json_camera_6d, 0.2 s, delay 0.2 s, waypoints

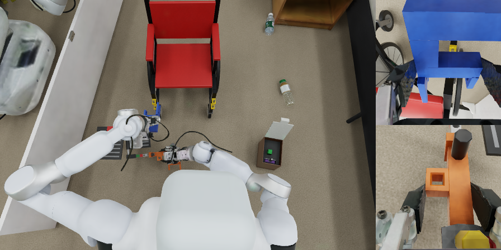R -146 168 1357, -74 14 66, -11 -99 9, 46. L -168 -29 1151, 14 -12 98, -99 4 15, 68. Camera 1440, 0 -35 -94
{"right": {"position": [-0.146, 0.168, 1.357], "rotation": [-0.662, 0.006, -0.750, -0.108, -0.990, 0.087], "gripper": 0.046}, "left": {"position": [-0.168, -0.029, 1.151], "rotation": [0.053, 0.992, 0.112, -0.989, 0.037, 0.145], "gripper": 0.068}}

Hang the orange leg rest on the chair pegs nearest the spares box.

{"right": {"position": [-0.098, 0.135, 1.324], "rotation": [-0.498, 0.501, -0.708, -0.431, -0.851, -0.299], "gripper": 0.000}, "left": {"position": [-0.169, -0.029, 1.150], "rotation": [0.052, 0.992, 0.118, -0.989, 0.034, 0.144], "gripper": 0.027}}
